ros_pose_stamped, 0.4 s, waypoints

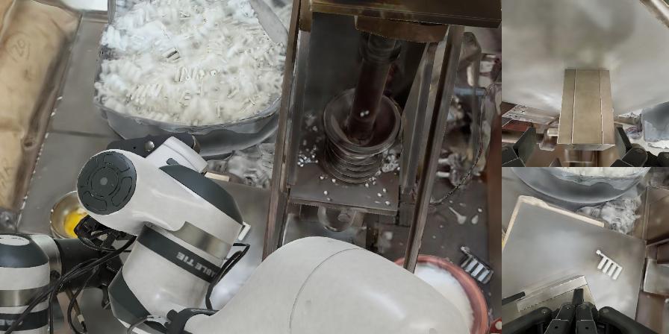R 498 97 228, 32 -9 -94, 17 -97 15, 1. L 448 143 177, 40 -66 -64, 85 53 -1, 89. Camera 67 -63 1213, 48 6 -88, 12 -99 0
right_pose: {position: {x: 0.4976, y: 0.0966, z: 0.2282}, orientation: {x: 0.981, y: 0.095, z: 0.159, w: 0.063}}
right_gripper: {position: 0.0005}
left_pose: {position: {x: 0.4483, y: 0.1433, z: 0.1772}, orientation: {x: 0.437, y: 0.792, z: -0.212, w: 0.370}}
left_gripper: {position: 0.0892}

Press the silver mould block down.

right_pose: {position: {x: 0.4975, y: 0.0967, z: 0.2281}, orientation: {x: 0.981, y: 0.096, z: 0.159, w: 0.063}}
right_gripper: {position: 0.0000}
left_pose: {position: {x: 0.4544, y: 0.1426, z: 0.1701}, orientation: {x: 0.447, y: 0.789, z: -0.208, w: 0.367}}
left_gripper: {position: 0.0447}
